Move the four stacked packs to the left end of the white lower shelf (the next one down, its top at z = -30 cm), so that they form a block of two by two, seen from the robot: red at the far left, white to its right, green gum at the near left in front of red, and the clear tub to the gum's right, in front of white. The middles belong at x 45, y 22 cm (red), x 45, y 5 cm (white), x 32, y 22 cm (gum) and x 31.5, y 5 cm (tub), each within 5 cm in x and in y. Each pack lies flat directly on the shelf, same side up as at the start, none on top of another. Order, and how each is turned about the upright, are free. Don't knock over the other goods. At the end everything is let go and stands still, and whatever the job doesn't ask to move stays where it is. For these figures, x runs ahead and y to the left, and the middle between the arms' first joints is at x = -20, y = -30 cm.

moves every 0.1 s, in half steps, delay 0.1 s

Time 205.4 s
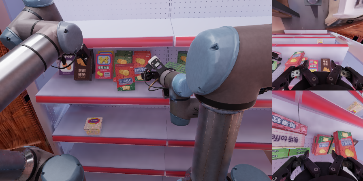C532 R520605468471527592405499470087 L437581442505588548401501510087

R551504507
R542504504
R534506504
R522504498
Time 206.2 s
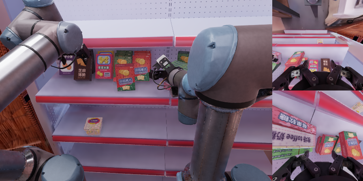C532 R527605467471527592405500470087 L437581442505588548401501510087

R525480411487502514500
R555470399478506528500
R580462395469508541500
R604460405461514556490
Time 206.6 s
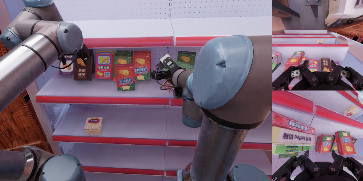C532 R532601458470530591405491472087 L437581442505588548401501510087

R619460416455518565490
R624464429452522572483
R627468441451526576483
R625474449454528580485
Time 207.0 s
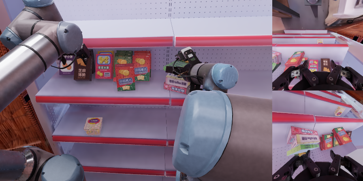C532 R546597448468539586409462483077 L437581442505588548401501510087

R622474459459532581486
R617476466463534582486
R615480473466536583486
R610482480470536584492
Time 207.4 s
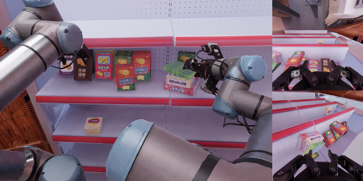C532 R561595443465543583426433504063 L437581442505588548401501510087

R608484485474536585493
R599484491478534582500
R594484495481532581500
R580486498487526571500
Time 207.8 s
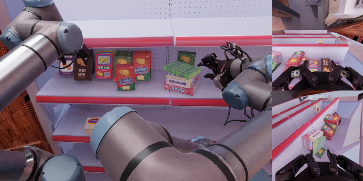C532 R573593442463541583455413522056 L437581442505588548401501510087

R568488501489522563500
R552490501494518549500
R540492502495512536500
R525494502498508523500
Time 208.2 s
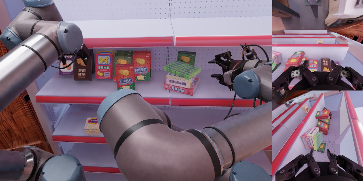C532 R581592442461535585480406529056 L437581442505588548401501510087

R515496502499504513500
R508498500500502506500
R504498501
hold
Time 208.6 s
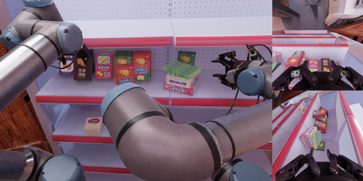C532 R583591442460533585486406530056 L437581442505588548401501510087

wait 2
R496502501501500496500
R492502500502500491500
R475506500503496479492
R461512500504494466492
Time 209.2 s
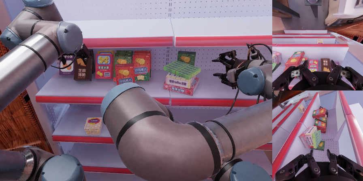C532 R583591442461533586484406529056 L437581442505588548401501510087

R440516501506490449481
R424520503508488436481
R407522507511488423476
R393522511514486416478
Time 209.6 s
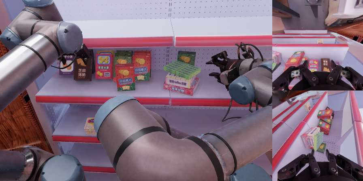C532 R577592443464539585466410527043 L437581442505588548401501510087

R382522516518488411474
R375522521522490408476
R369522529526494407474
R363522537530496406475
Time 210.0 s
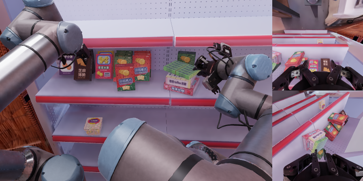C532 R562596445477546585430431518014 L437581442505588548401501510087

R359522544532502407487
R356522549533506409488
R356520551529510412500
R359514553526514415500
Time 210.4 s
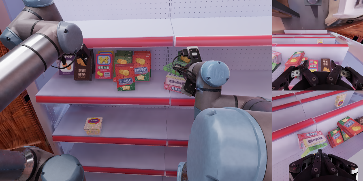C532 R547600451495542591408462512000 L437581442505588548401501510087

R372512547520516425500
R385510542514516434500
R410506529510514450500
R433504521507512463500
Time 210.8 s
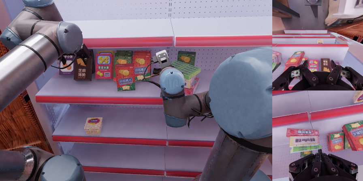C532 R532601458512534593402490516000 L437581442505588548401501510087

R456502513504508476500
R475500506503504487500
R486498503500502494500
R494498500
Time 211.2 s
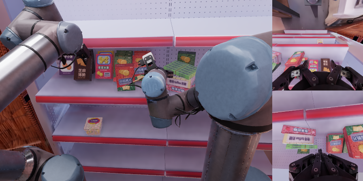C532 R527602459518531593402499519000 L437581442505588548401501510087

R496498499
hold
hold
hold
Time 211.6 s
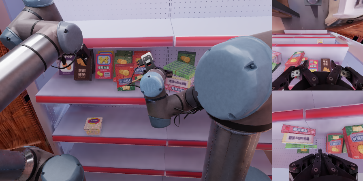C532 R527601459518531593402500519000 L437581442505588548401501510087

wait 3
R503502512502504500500
R504504522502508500500
R506510548504516499500
R509514568506524499500
R510518588508530498500
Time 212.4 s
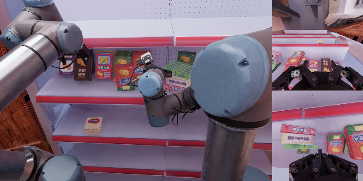C532 R527602463522530593403500524000 L437581442505588548401501510087

R512520602508536498500
R512522604508536498500
R512522602506534499500
R510520586503528497500
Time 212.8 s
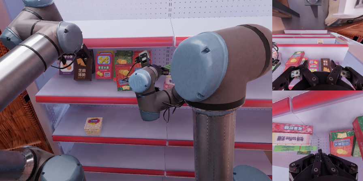C532 R529604475536527589407500537000 L437581442505588548401501510087

R508518572501524498500
R509514551501518498500
R511510536502512500500
R517506518500508500500
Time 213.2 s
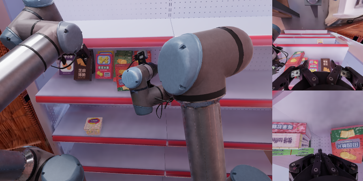C532 R529606483544526586411500546000 L437581442505588548401501510087

R522504505
R527502493
R531500486
R536498478
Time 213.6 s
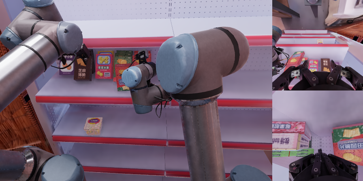C532 R532607483546526585412500547000 L437581442505588548401501510087

R537496476
R539496476
R539496474500502500500
R539498474
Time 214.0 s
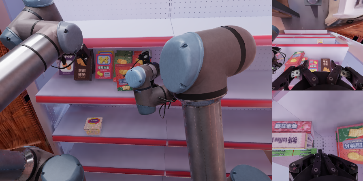C532 R536606481546526585412500548000 L437581442505588548401501510087

R539500474500504500500
R539502474
R537502474500506498500
R531502478
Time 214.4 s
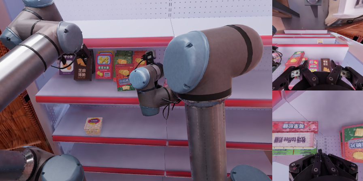C532 R540606478547526584413499549000 L437581442505588548401501510087

R526502481
R517502487
R510500489
R497498488
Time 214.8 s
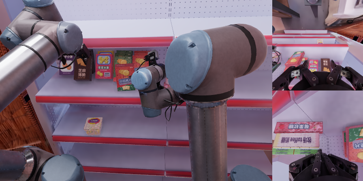C532 R543606476548526584414500550000 L437581442505588548401501510087

R488496485
R473492466500494500500
R462488450500490500500
R456484425500482502500
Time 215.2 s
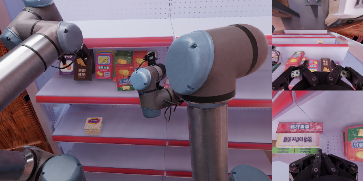C532 R541605474548526584413500549000 L437581442505588548401501510087

R453480405500476502500
R465480395501474512500
R479480392503472520500
R505484408506480538514
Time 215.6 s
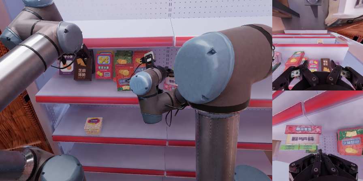C532 R536602463539526588409497541000 L437581442505588548401501510087

R530488422508486554508
R551492442510498570519
R567494454512506579519
R574496458512516586517
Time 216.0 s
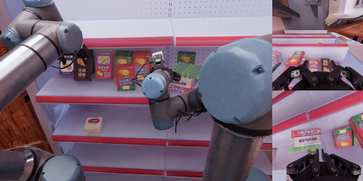C532 R539600454528530591410474536009 L437581442505588548401501510087

R576496460512522588521
R577496455512528588523
R576496450514530587522
R575496448514534587524
